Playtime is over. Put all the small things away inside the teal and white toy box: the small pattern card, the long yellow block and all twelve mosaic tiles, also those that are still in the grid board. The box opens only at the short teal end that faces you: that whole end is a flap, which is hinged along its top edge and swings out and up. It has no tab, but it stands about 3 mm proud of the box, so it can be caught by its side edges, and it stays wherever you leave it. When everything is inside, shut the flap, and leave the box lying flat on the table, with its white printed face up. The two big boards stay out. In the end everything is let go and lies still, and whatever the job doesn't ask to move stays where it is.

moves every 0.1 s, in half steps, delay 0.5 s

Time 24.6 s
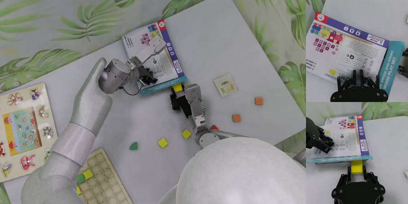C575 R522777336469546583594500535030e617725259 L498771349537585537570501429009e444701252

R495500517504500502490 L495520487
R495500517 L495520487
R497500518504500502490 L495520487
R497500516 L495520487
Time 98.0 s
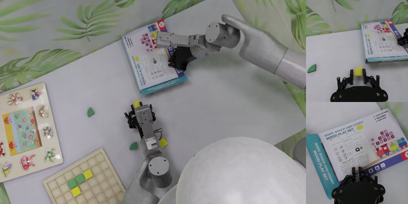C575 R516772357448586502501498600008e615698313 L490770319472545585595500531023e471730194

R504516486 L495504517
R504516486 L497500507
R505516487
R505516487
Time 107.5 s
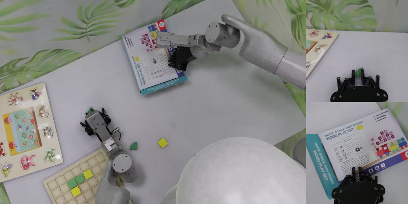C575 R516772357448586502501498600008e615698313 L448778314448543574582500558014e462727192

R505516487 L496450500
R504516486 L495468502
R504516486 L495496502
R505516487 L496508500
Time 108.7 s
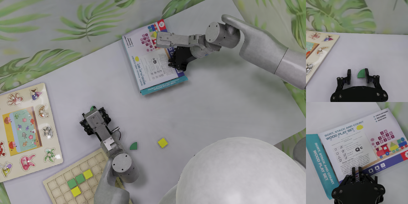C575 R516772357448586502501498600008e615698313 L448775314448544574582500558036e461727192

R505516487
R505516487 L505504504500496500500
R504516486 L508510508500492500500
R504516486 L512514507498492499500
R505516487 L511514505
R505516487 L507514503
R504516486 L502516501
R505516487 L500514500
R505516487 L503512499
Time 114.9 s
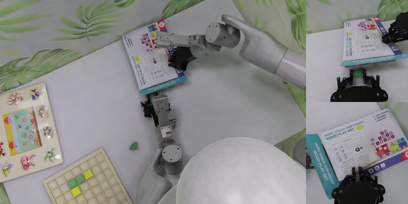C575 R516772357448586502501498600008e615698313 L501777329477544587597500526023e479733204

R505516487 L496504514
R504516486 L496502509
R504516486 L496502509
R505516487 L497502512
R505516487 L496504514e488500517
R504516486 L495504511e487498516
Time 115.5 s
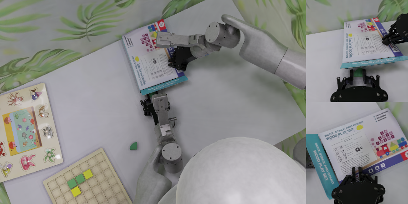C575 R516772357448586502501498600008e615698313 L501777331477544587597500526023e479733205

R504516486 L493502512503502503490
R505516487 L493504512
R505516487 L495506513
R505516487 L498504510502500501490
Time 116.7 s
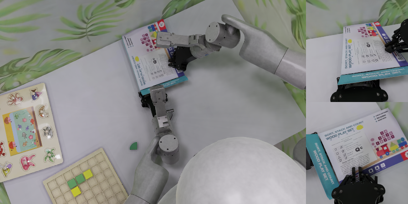C575 R516772357448586502501498600008e615698313 L499777338477541588597500525023e477733211

R506516485
R504516486
R504516486
R506516485 L500500500502500501514
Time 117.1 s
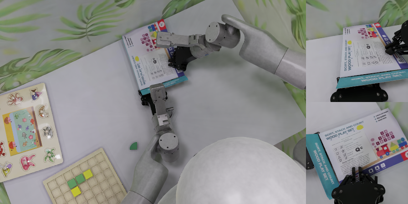C575 R516772357448586502501498600008e615698313 L499777340477540589597500525023e476733214

R506516485 L500500500502500501505
R505516487
R505516487
R506516485
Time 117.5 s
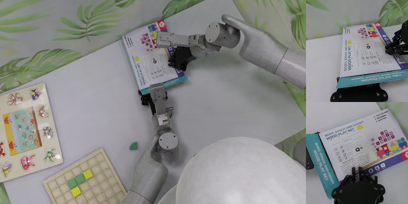C575 R516772357448586502501498600008e615698313 L499777340477541588597500525023e476733214

R506516485
R505516487
R504516486 L500500489
R506516485 L502498479
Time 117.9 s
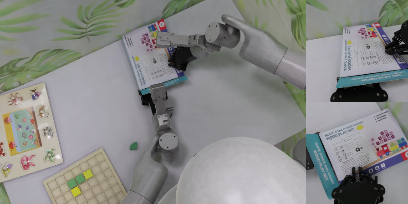C575 R516772357448586502501498600008e615698313 L499777340477540589597500525028e476733213

R506516485 L508496460
R505516487 L515494445
R505516487 L520490428494508499500
R506516485 L521488420490514498500
R506516485 L517486425492526499500
R505516487 L516486431496536500500
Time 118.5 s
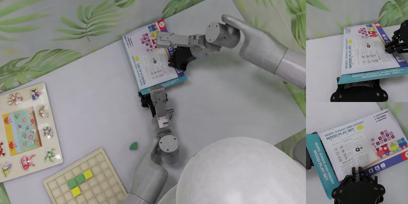C575 R516772357448586502501498600008e615698313 L499776337477540589597500525027e475732211

R504516486 L507488442497538501500
R506516485 L506490450498538499500
R506516485 L503490458499538502500
R505516487 L502490460501538503500
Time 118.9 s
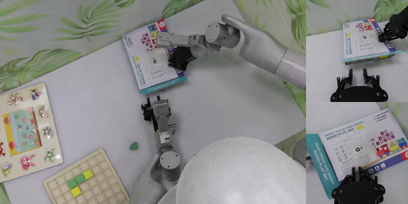C575 R516772357448586502501498600008e615698313 L503774324484543589598500518027e469731201

R505516487 L504492460500538500508
R506516485 L502496460500538500508
R506516485 L499498461500538500506
R505516487 L499500461499538502500
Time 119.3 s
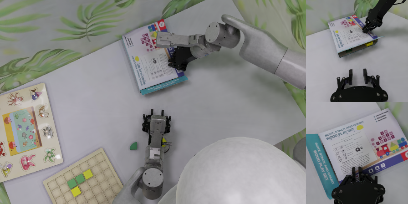C575 R516772357448586502501498600008e615698313 L505771313509544589600500490027e454723192

R504516486 L499502461501538503500
R506516485 L501504461501538503500
R506516485 L499512462499538502500
R505516487 L499512462500536500500
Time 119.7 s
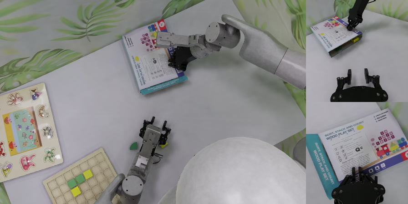C575 R516772357448586502501498600008e615698313 L507770304533544584593500463034e441714189

R505516487 L496516468499530502500
R506516485 L497518472499526502500
R506516485 L498516484500518500500
R505516487 L496520490499510502500
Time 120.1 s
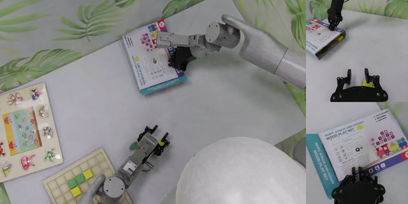C575 R516772357448586502501498600008e615698313 L509770296556543571579500438035e433707189

R504516486 L500512496
R506516485 L501504498
R506516485
R505516487
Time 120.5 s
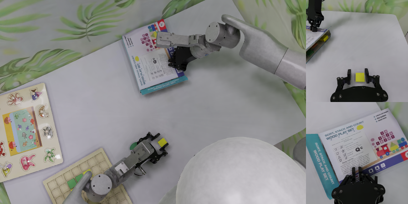C575 R516772357448586502501498600008e615698313 L509773290569543558564500423035e430704191

R505516487
R506516485
R506516485
R505516487
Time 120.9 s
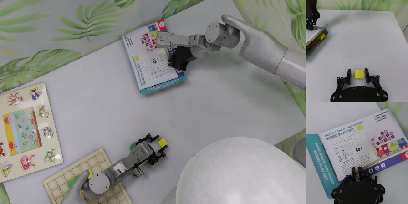C575 R516772357448586502501498600008e615698313 L508775289571544555561501421035e430704192

R505516487 L501506498501502498500
R506516485 L502512496
R506516485 L502516496500504500500
R505516487 L501510498
R504516486 L500510500
R506516485 L500512500
R506516485 L500508500
R505516487 L500506500
R505516487 L501506498
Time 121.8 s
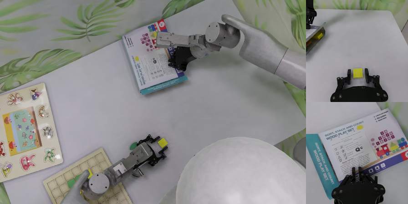C575 R516772357448586502501498600008e615698313 L509777288572543554560500420035e431705193

R506516485 L501504498498500499480
R506516485 L501502498498500499480
R505516487 L500500500500498500486
R504516486 L500500500500498500492
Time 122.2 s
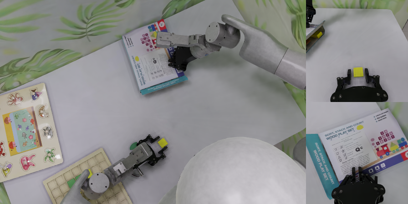C575 R516772357448586502501498600008e615698313 L509779288572543554559501420035e431706194

R506516485 L501500498500500500492
R506516485 L500500500500500500492
R505516487
R505516487
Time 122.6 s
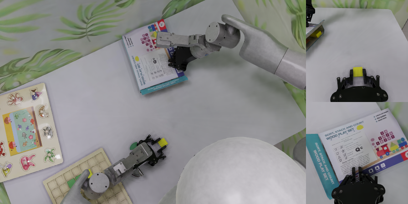C575 R516772357448586502501498600008e615698313 L509779288572543553559500420024e432706194

R506516485
R506516485
R505516487
R504516486
R506516485
R506516485
R505516487 L500496500
R505516487 L500492500
R506516485 L498484499
R506516485 L498478499
R505516487 L497464518500492500490
R504516486 L494452539500482500490
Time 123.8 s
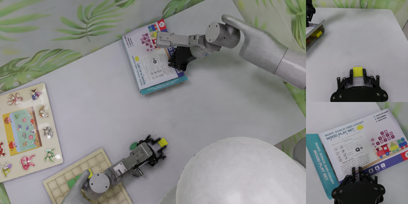C575 R516772357448586502501498600008e615698313 L509779288572543554560500420024e432706194

R506516485 L495460559500472500490
R506516485 L493478567500464500490
R505516487 L499490558501462498490
R505516487 L502494546501464498490
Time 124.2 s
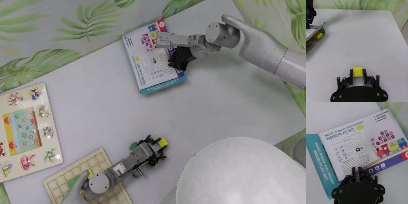C575 R516772357448586502501498600008e615698313 L509776288572544554561500420024e431705193

R506516485 L502500536499464497490
R506516485 L503500534499462497490
R505516487 L503504528499462497490
R504516486 L504504526501462498490
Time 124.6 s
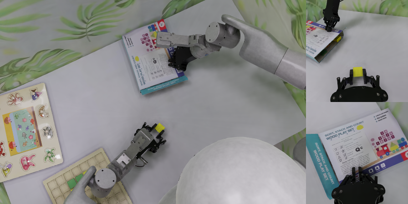C575 R516772357448586502501498600008e615698313 L506770300557545569577501436024e433707193

R506516485 L504506526501462498490
R506516485 L502508525499462497490
R505516487 L502510527499462497490e580546501
R505516487 L501512529499462497490e586544506
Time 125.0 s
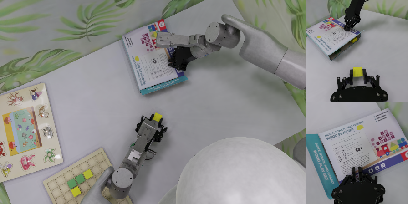C575 R516772357448586502501498600008e615698313 L505770309536545582592501460024e440714192

R506516485 L500516530499462497490
R506516485 L498516536498462499490
R505516487 L495516543501468498490
R505516487 L494516550503472499490
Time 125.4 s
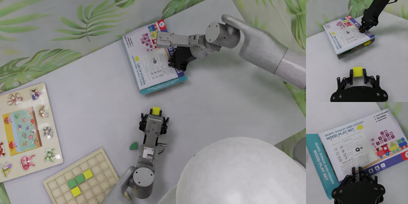C575 R516772357448586502501498600008e615698313 L504771314511544589599501487024e452723193

R506516485 L489514545502482501490
R506516485 L496508540503492499490
R505516487 L494504524
R505516487 L501500509
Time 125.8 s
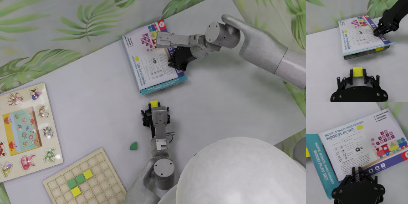C575 R516772357448586502501498600008e615698313 L503774321487545589599500514024e468730197

R506516485 L501500503
R506516485
R505516487
R505516487
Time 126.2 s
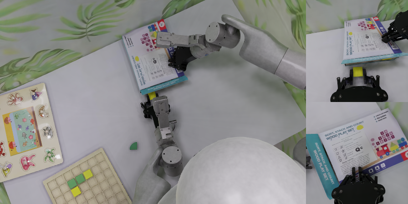C575 R516772357448586502501498600008e615698313 L501777329477543587597500525024e476733204

R506516485
R506516485
R505516487
R505516487 L498500506
R506516485 L497500512
R506516485 L496500516
R505516487 L498502510
R505516487 L496502509
R506516485 L495502511
R506516485 L496500514
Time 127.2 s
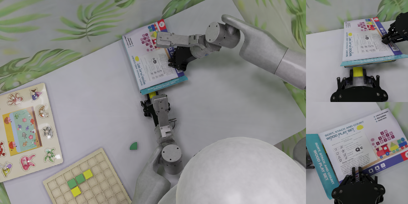C575 R516772357448586502501498600008e615698313 L501777330477543587597500525024e476733205

R505516487 L497500512
R505516487 L496502514e491498516
R506516485 L495502513502500501490e488498517
R506516485 L494500515
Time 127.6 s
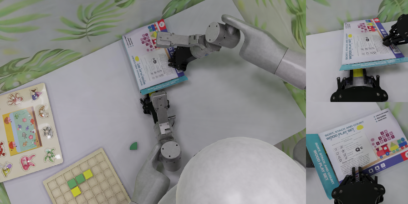C575 R516772357448586502501498600008e615698313 L500777332477543587597500525024e477733207

R505516487 L494504508
R505516487 L498502510502500501490
R506516485 L497500512
R506516485 L496500514501500503490
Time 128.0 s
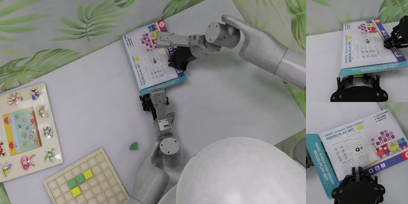C575 R516772357448586502501498600008e615698313 L500777335478543587597499525024e476733210

R505516487 L498500510
R505516487 L499500508
R506516485 L497500507502502501490e489498511
R506516485 L498500506e488498508
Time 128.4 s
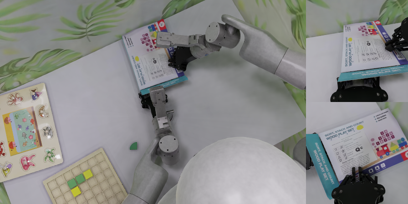C575 R516772357448586502501498600008e615698313 L499778337477542588597499525024e476733212

R505516487
R505516487
R506516485
R506516485
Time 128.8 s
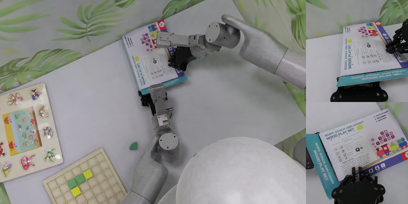C575 R516772357448586502501498600008e615698313 L499778339477541588597500525024e476732214

R505516487
R505516487
R506516485
R506516485 L500500496500498500514
R505516487 L501498494
R505516487 L505496489
R506516485 L507492483500502500493
R506516485 L511490463500502500491
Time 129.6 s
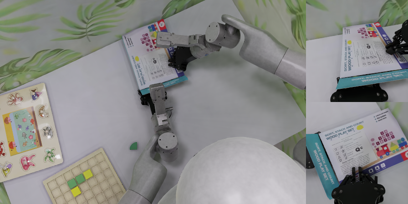C575 R516772357448586502501498600008e615698313 L499778340478540589597500524024e475732214

R505516487 L516488448500500500493
R505516487 L515486428494506498500
R506516485 L514482417491512496500
R506516485 L496478412492526499500
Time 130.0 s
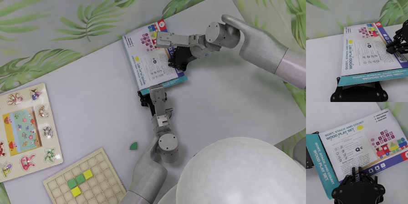C575 R516772357448586502501498600008e615698313 L498777338477541588597500525035e474732213

R505516487 L487476414494538498500
R505516487 L465478413496540500500
R506516485 L458478415496538500500
R506516485 L449488406495518502508
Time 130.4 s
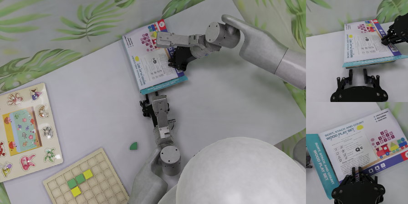C575 R516772357448586502501498600008e615698313 L500775327479543588597500523027e470731204

R505516487 L443498400497500503508
R505516487 L457512408496488500506
R506516485 L461520423496482500500
R506516485 L480522450498486499500
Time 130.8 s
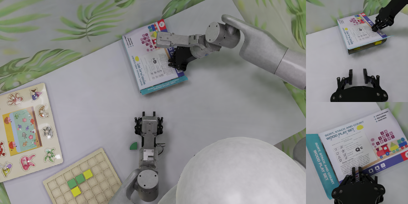C575 R516772357448586502501498600008e615698313 L497771309503547588600499497027e451721189

R505516487 L491524470498492499500
R505516487 L498514488
R506516485 L503504497
R506516485
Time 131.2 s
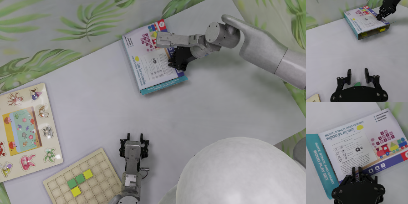C575 R516772357448586502501498600008e615698313 L486771291501549587600501499035e440708177

R505516487
R505516487
R506516485
R506516485
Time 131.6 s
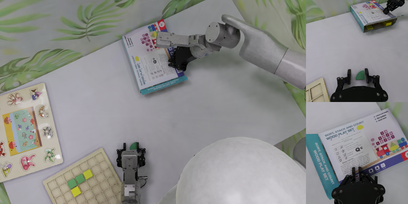C575 R516772357448586502501498600008e615698313 L484775286496550587600500504035e441706174

R505516487
R505516487
R506516485 L503506497500502500500
R506516485 L505512493500504500500
R505516487 L507514494
R505516487 L504512495
R506516485 L503512497
R506516485 L503514499
R505516487 L502508501
R505516487 L502504501
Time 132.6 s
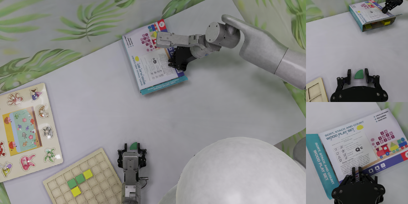C575 R516772357448586502501498600008e615698313 L485776286497550587600500503035e441706174

R506516485 L502504501
R506516485 L502502501501502498479
R505516487 L501500503501502498479
R505516487 L497500501500502500485
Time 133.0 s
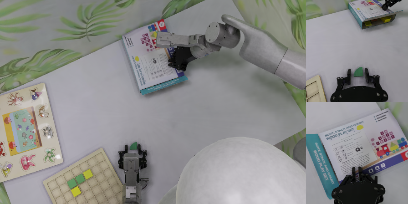C575 R516772357448586502501498600008e615698313 L485778285498550587600500503035e442707174

R506516485 L497500501500500500492
R506516485 L497500501500500500492
R505516487 L497500501500500500492
R505516487
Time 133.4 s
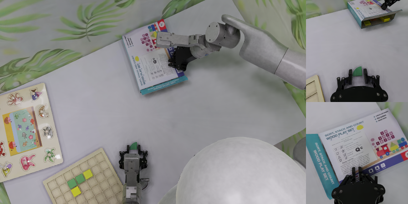C575 R516772357448586502501498600008e615698313 L486779285498550587600500502026e442708175

R505516487
R506516485
R506516485
R505516487
R505516487
R506516485
R506516485
R505516487 L500496500
R505516487 L500492500
R506516485 L503482499
R506516485 L503474499
R505516487 L511464515500504500490
R505516487 L519456532500510500490
R506516485 L533458564504518500490
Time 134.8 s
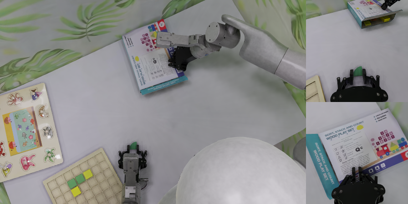C575 R516772357448586502501498600008e615698312 L485779285499550587600500502023e442707175

R505516487 L543470583504522500490
R505516487 L546486596504504500490
R506516485 L545496598504488500490
R506516485 L545506582505476498490
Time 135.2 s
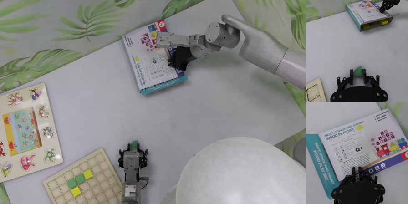C575 R516772357448586502501498600008e615698312 L486774287501551586600500499023e441707176

R505516487 L536510568504468500490
R505516487 L534520562501468498490
R505516487 L531520565501468498490
R506516485 L517520566503476499490e588534555
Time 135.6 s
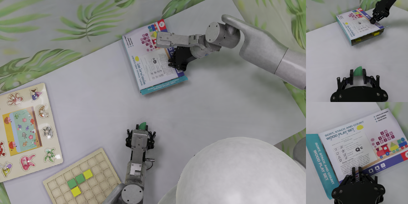C575 R516772357448586502501498600008e615698312 L494770303506549587600500493023e445714184

R506516485 L509516565504484500490e568522551
R505516487 L499514548502490501490
R505516487 L496508535
R506516485 L497502518
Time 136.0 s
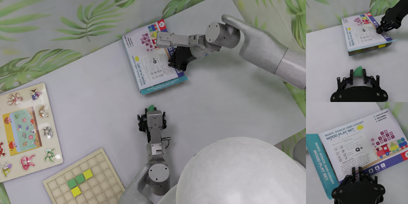C575 R516772357448586502501498600008e615698312 L500773317487547587599500514023e462728195

R506516485 L499498506
R505516487 L504498502
R505516487
R506516485
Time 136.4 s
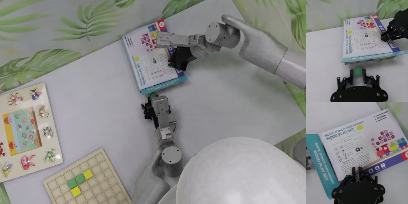C575 R516772357448586502501498600008e615698312 L501777328478546586597500524023e474732204

R506516485
R505516487
R505516487
R506516485
R506516485
R505516487 L498500506
R505516487 L497500512
R505516487 L496500516
R506516485 L498500510
R506516485 L496502509502500501490
R505516487 L497504512
